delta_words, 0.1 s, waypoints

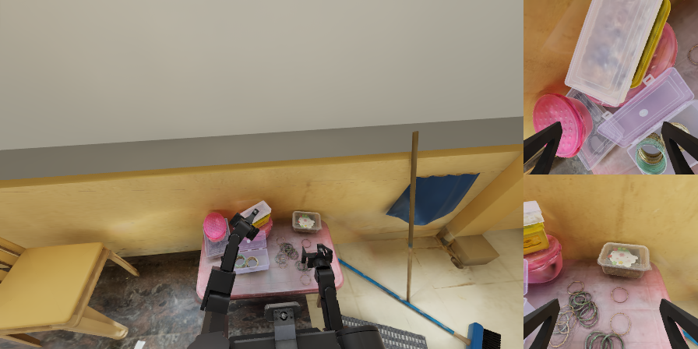R 234 1047 515, -9 34 94, 100 2 9, 99. L -109 1022 632, -3 80 59, 78 39 -49, 99. Camera 1280, -2 71 70, 100 2 0

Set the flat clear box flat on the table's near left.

R right 2 down 1 near 1 tipaway 0 L right 26 up 1 away 36 tipnear 5 cw 5 tipleft 5
